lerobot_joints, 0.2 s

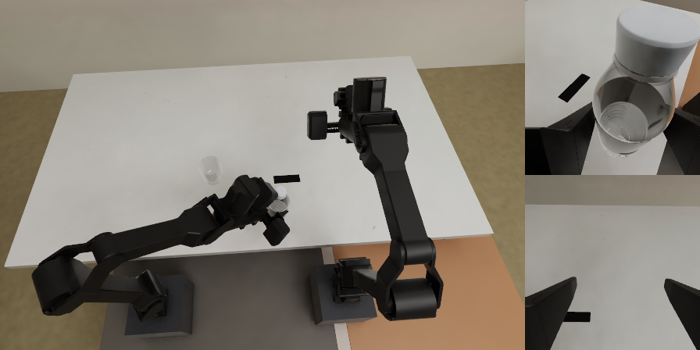R joints 0 69 73 -43 0 1, 351 -248 280, 77 0 -64, 0 -100 -1, 86. L joints -59 78 41 1 0 0, 203 -84 130, 42 -69 -59, -85 -52 0, 53. Camera -133 -32 856, 51 -2 -86, -7 -100 -1
{"right_j1.pos": 0.2, "right_j2.pos": 69.3, "right_j3.pos": 72.5, "right_j4.pos": -43.0, "right_j5.pos": -0.1, "right_j6.pos": 0.5, "right_grip.pos": 100, "left_j1.pos": -58.5, "left_j2.pos": 77.5, "left_j3.pos": 40.9, "left_j4.pos": 0.8, "left_j5.pos": 0.4, "left_j6.pos": -0.3, "left_grip.pos": 62}

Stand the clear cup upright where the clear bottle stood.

{"right_j1.pos": 6.3, "right_j2.pos": 68.0, "right_j3.pos": 66.7, "right_j4.pos": -38.5, "right_j5.pos": -0.2, "right_j6.pos": 0.5, "right_grip.pos": 100, "left_j1.pos": -56.2, "left_j2.pos": 66.6, "left_j3.pos": 33.5, "left_j4.pos": -2.8, "left_j5.pos": 0.2, "left_j6.pos": -0.4, "left_grip.pos": 53}
